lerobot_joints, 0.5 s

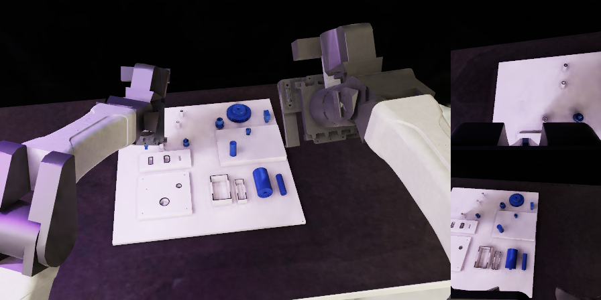R joints -1 72 70 -43 -1 1, 328 -249 222, 71 1 -70, -1 -100 -2, 73. L joints -28 132 107 -22 -21 -9, 533 30 74, 74 1 -67, -11 -98 -14, 6. Camera -128 -10 731, 67 -14 -73, -21 -98 -1
{"right_j1.pos": -0.6, "right_j2.pos": 72.0, "right_j3.pos": 70.0, "right_j4.pos": -42.8, "right_j5.pos": -0.9, "right_j6.pos": 0.9, "right_grip.pos": 99, "left_j1.pos": -27.7, "left_j2.pos": 131.5, "left_j3.pos": 107.2, "left_j4.pos": -21.8, "left_j5.pos": -21.0, "left_j6.pos": -9.1, "left_grip.pos": 8}

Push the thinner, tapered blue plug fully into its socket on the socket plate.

{"right_j1.pos": -0.6, "right_j2.pos": 72.0, "right_j3.pos": 70.0, "right_j4.pos": -42.8, "right_j5.pos": -0.9, "right_j6.pos": 0.9, "right_grip.pos": 99, "left_j1.pos": -28.5, "left_j2.pos": 131.1, "left_j3.pos": 103.4, "left_j4.pos": -20.1, "left_j5.pos": -23.3, "left_j6.pos": -9.0, "left_grip.pos": 0}
